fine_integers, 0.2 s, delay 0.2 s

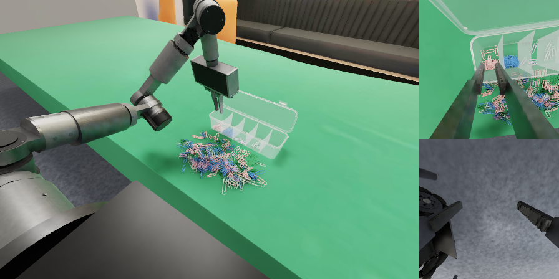R 180 -378 -498, 10 -5 -99, 5 -100 6, 92. L 612 328 88, 20 -5 -98, -21 -98 0, 18. Base. Head 35 42. Camera 130 32 447, 61 43 -67, 57 -82 0
17959,-37849,-49760,30816,778,1463,9200,61222,32788,8751,30835,-3299,3157,1769,0,0,0,6117,7317

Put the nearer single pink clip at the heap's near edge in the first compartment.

17957,-37838,-49775,30818,778,1463,9200,61176,32666,9000,30790,-3388,3177,1792,0,0,-2,6095,7312
